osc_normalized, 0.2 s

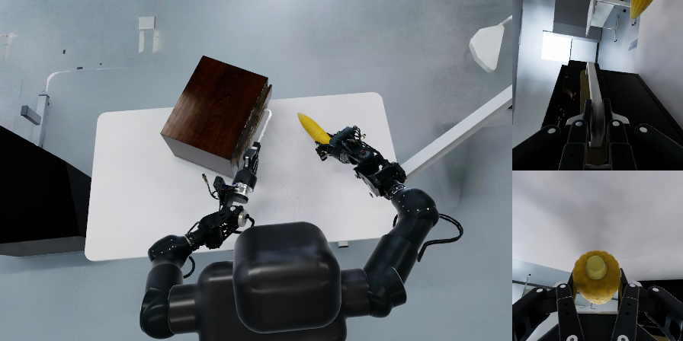R 529 -267 63, 66 32 -68, -51 85 -10, 50. L 490 -14 147, 92 -38 -11, -17 -11 -98, 14. Camera 29 15 1253, 32 -2 -95, -9 -100 -1

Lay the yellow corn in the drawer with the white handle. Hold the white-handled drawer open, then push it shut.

[-0.021, 0.080, 0.159, 0.123, 0.027, -0.141, 0.83, -0.075, -0.138, 0.000, 0.000, 0.000, 0.000, 1.00]
